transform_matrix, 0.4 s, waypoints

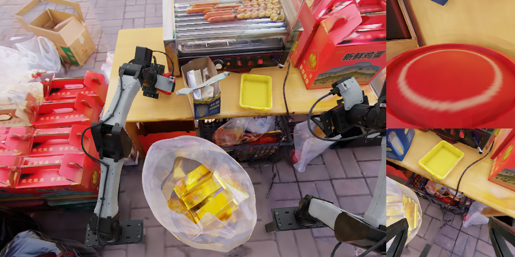R 257 -372 241, 66 21 -72, 40 -91 10, 97. L 582 160 42, 49 -27 -83, -78 30 -55, 94. Camera -87 42 816, 48 -1 -88, -7 -100 -2
right matrix: 0.638 0.399 0.658 0.257 0.357 -0.911 0.207 -0.372 0.682 0.103 -0.724 0.241; gripper: 0.097
left matrix: -0.398 -0.777 0.487 0.582 -0.915 0.297 -0.273 0.160 0.068 -0.554 -0.830 0.042; gripper: 0.094

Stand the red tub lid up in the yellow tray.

right matrix: 0.639 0.399 0.657 0.257 0.356 -0.911 0.207 -0.372 0.682 0.102 -0.724 0.240; gripper: 0.098
left matrix: -0.397 -0.775 0.491 0.583 -0.915 0.297 -0.272 0.160 0.065 -0.557 -0.828 0.045; gripper: 0.081
